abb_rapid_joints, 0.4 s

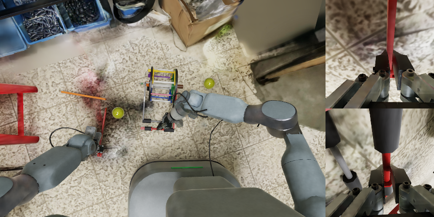R joints -10 82 -86 59 -112 24 39, 224 138 65, -49 53 -69, -80 6 60, 10. L joints 0 -15 103 -93 -97 31 -10, 115 464 61, -21 1 -98, -17 -98 3, 7. Camera 293 200 1105, 5 -9 -100, -1 -100 9
T_ROB_R: MoveAbsJ [-9.7,81.6,-85.9,59.2,-111.9,24.1,38.5], vmax, fine, tool0;
T_ROB_R: g_MoveTo 9.9;
T_ROB_L: MoveAbsJ [0.4,-14.6,103.3,-92.7,-96.6,30.5,-10.0], vmax, fine, tool0;
T_ROB_L: g_MoveTo 6.6;

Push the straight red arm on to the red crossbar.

T_ROB_R: g_MoveTo 0.0;
T_ROB_L: MoveAbsJ [-0.6,-17.3,100.7,-95.3,-102.4,30.5,-14.5], vmax, fine, tool0;
T_ROB_L: g_MoveTo 0.0;
